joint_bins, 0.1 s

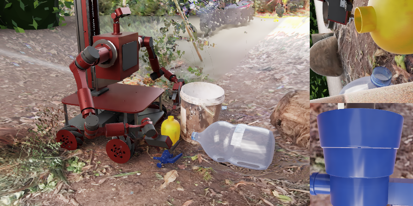R joints 130 -55 -145 -85 68 59 -47, 415 -229 79, 23 48 -84, 97 -21 14, 85. L joints -90 -55 131 -104 82 -42 -5, 354 168 251, 8 -94 -33, -1 33 -94, 83. Camera 898 -1740 977, -32 88 -34, 94 34 0

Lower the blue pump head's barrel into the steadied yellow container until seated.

128 124 126 134 127 125 125 231 128 128 128 128 128 128 128 227
